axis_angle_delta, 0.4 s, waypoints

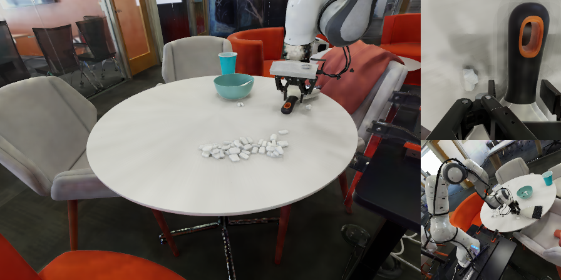R 499 -128 28, 3 -20 -98, 98 20 -1, 56. Camera 184 625 371, 60 -58 -55, -73 -68 -7

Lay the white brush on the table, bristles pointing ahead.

position: 0.2 0.0 -0.7; rotation: 0.47 -0.88 -0.01 0.2; gripper: 5.5
